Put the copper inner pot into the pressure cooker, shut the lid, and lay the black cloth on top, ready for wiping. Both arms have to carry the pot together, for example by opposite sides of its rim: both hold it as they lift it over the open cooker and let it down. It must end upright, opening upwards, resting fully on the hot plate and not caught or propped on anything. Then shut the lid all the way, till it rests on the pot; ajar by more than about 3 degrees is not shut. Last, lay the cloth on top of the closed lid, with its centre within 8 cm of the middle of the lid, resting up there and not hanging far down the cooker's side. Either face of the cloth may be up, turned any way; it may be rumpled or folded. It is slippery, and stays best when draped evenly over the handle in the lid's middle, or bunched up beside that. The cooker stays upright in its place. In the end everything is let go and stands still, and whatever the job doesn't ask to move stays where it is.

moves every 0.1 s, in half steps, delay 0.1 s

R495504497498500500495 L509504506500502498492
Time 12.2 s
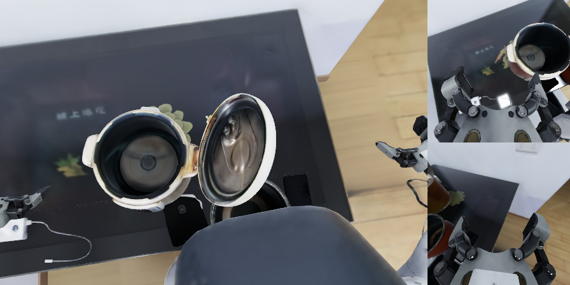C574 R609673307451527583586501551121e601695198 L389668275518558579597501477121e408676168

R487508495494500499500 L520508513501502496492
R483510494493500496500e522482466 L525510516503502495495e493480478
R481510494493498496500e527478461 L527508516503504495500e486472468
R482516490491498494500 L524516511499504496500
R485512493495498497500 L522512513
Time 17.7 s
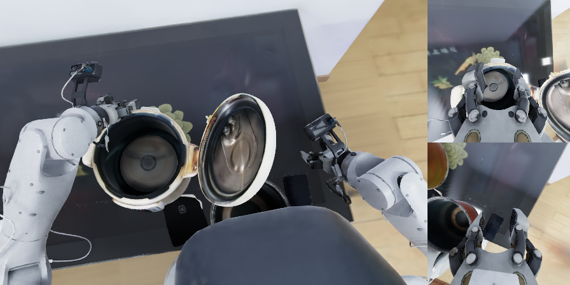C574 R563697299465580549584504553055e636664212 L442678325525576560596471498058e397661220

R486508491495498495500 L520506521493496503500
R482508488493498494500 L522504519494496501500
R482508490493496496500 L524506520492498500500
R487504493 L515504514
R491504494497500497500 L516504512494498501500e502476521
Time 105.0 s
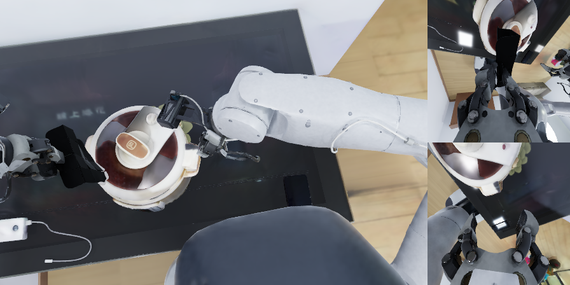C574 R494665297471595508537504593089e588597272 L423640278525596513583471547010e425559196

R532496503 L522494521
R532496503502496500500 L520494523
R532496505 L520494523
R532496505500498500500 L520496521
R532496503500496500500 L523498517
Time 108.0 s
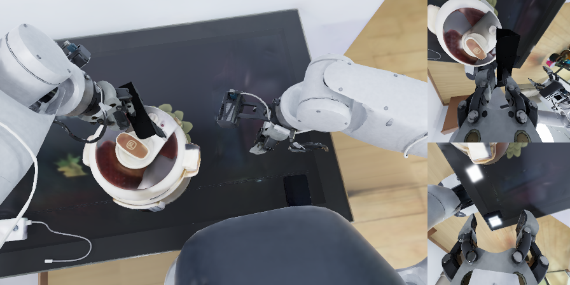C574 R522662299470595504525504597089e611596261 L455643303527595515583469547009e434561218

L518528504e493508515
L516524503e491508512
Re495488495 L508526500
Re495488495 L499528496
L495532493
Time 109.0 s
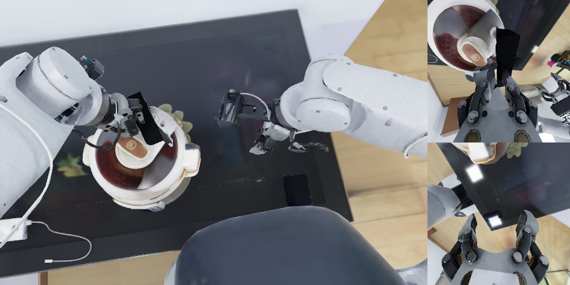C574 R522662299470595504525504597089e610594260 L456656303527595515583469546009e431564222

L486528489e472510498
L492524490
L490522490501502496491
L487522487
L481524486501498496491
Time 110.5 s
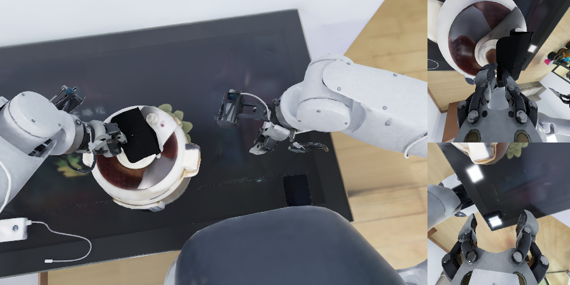C574 R522662299470595504525504597089e610594260 L443670296534592518581462545009e416569217

L481516486501500496491
L484514488501500496491
L484512490
L486512489503500497491
L486512489
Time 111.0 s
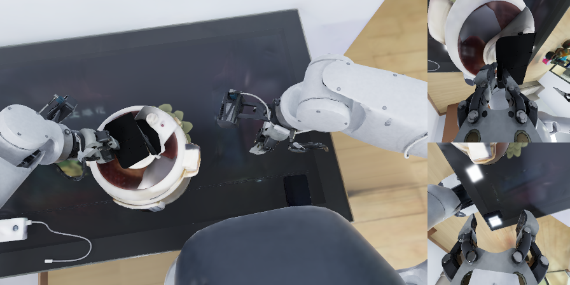C574 R522662299470595504525504597089e610593259 L438673293536591520579459544009e412571215

L488510489
L490508492501500496491
L490508492e481512492
L490510492
L495506495
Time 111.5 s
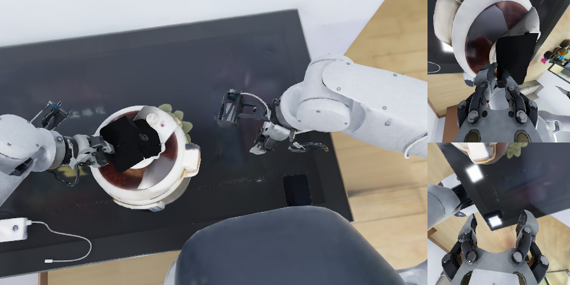C574 R522662299470595504525504597089e610593259 L434675291538590521579456544009e408573213

L495506495
L493506492500500498491
L493506492
L495506493501500496491
L495506495
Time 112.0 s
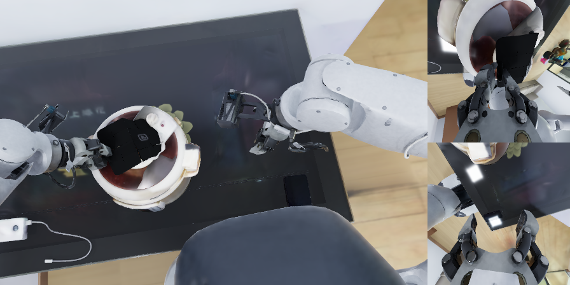C574 R522662299470595504525504597089e610593259 L433676290539589522578455544009e406574212

L493506494
L495506495
L493506494
L493506494500502498491
L493506494
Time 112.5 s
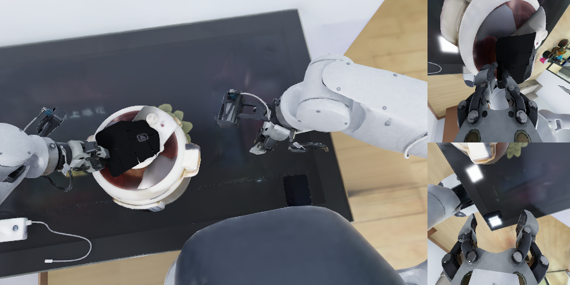C574 R522662299470595504525504597089e610593259 L431678289540589522578454544009e405575211

L495504495
L499504496
L500502498
hold
hold
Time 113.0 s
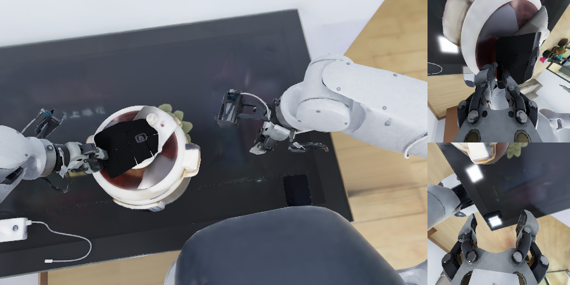C574 R522662299470595504525504597089e610593259 L430678289540589522578454543009e405575211

L500500498500500498526
L500500498500500498526
L500500498500500500521
L502500500500500500505
hold
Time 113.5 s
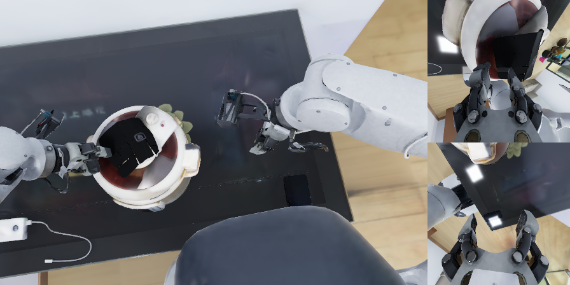C574 R522662299470595504525504597089e610593259 L430678288541588522577453543034e404575210

hold
hold
L493490496
L485482493
L479478491
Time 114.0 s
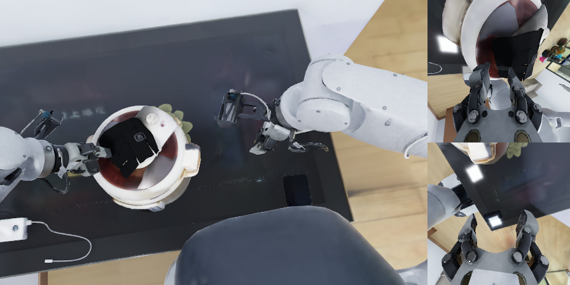C574 R522662299470595504525504597089e610593259 L429677288541588522577453543034e404575210

L479478491
L487484495
L485486495
L481484492
L477480491
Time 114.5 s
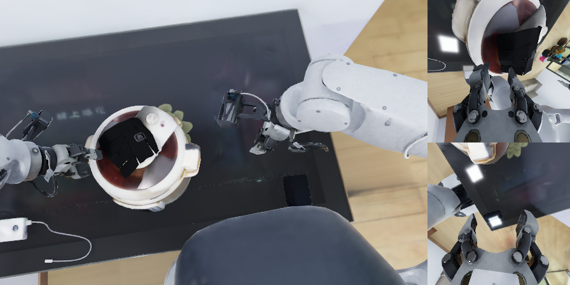C574 R522662299470595504525504597089e610593259 L426673286541589522577454543034e404574206

L478480489
L476480489
L475480491
L485488495
L485490495
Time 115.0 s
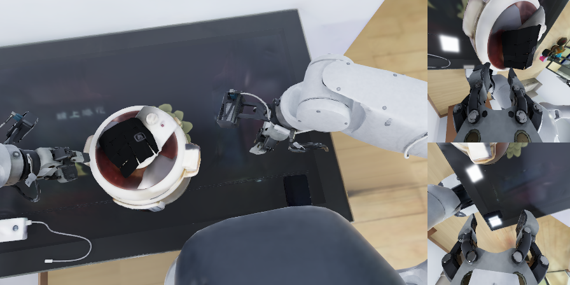C574 R522662299470595504525504597089e610593259 L421669283541589522577454543034e404573201

L480488489
L474486488
L474486488
L476486489
L477488491
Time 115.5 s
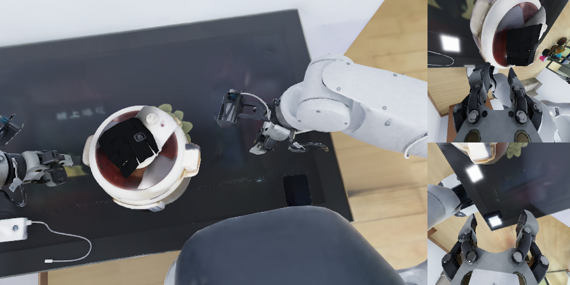C574 R522662299470595504525504597089e610593259 L416666280541589522577454543034e404573198

L479488491e492506482
L481490492e491506484
L487492493
L487494493
L487494493
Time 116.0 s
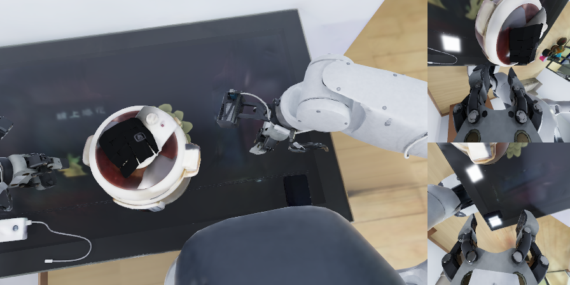C574 R522662299470595504525504597089e610593259 L412663278541589522577454543034e403573195

L487494495
L489494495
L489494495
L489496495
L489496495
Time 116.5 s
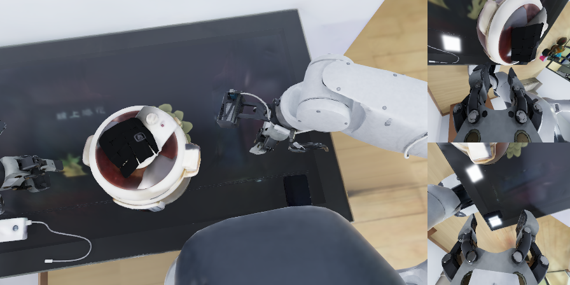C574 R522662299470595504525504597089e610593259 L409662277541589522577454543034e403573194

L491496494
L491496496
L491496496
L489496495
L489496494
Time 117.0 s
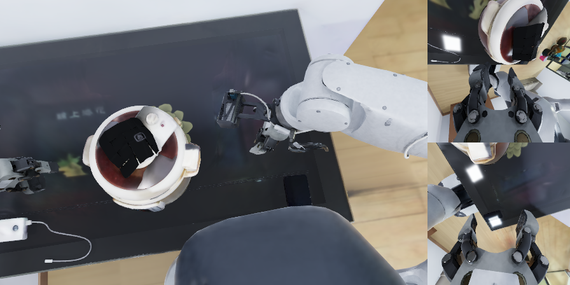C574 R522662299470595504525504597089e610593259 L407661276541589522577454543034e403573193

L491496496
L491494496
L493496496
L495498497
hold
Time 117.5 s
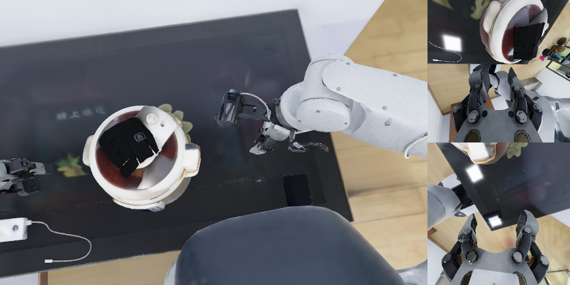C574 R522662299470595504525504597089e610593259 L406660275541589522577454543034e403573192

hold
hold
hold
hold
hold
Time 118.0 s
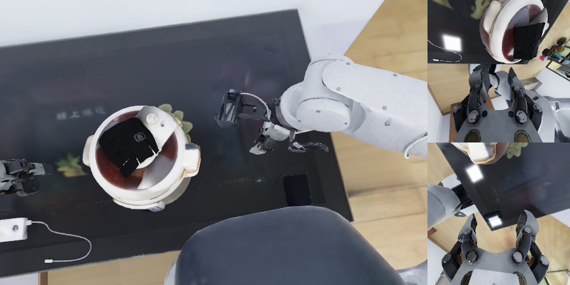C574 R522662299470595504525504597089e610593259 L405660275541588522577453543034e403574192

hold
hold
hold
hold
hold
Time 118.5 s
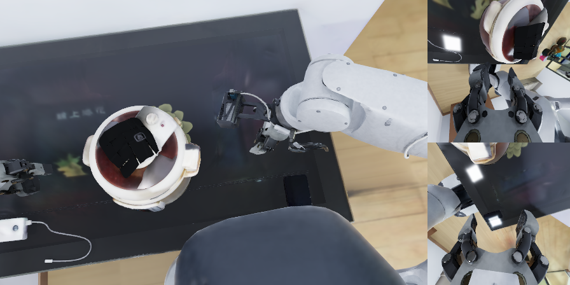C574 R522662299470595504525504597089e610593259 L405660275541588522577453543034e403574192

hold
hold
hold
hold
hold
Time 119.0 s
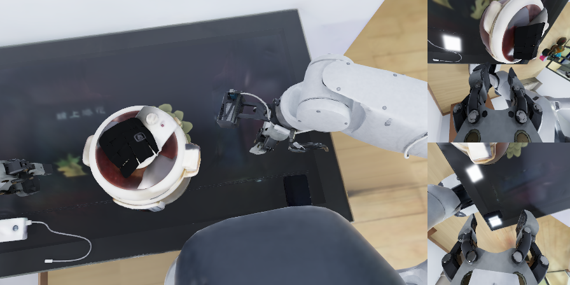C574 R522662299470595504525504597089e610593259 L405660275541588522577453543034e403574192

done
